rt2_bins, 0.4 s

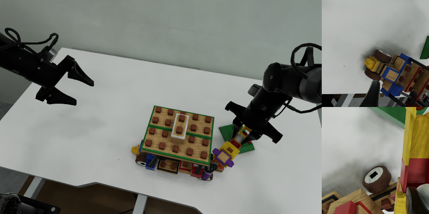R 311 -187 144, -14 10 -98, -53 -85 0, 23. L 312 262 225, 19 -62 -77, 47 -63 62, 73. Camera 21 -22 643, 56 12 -82, 21 -98 0

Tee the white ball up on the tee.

0 126 129 122 128 129 125 209 128 128 128 128 128 128 68
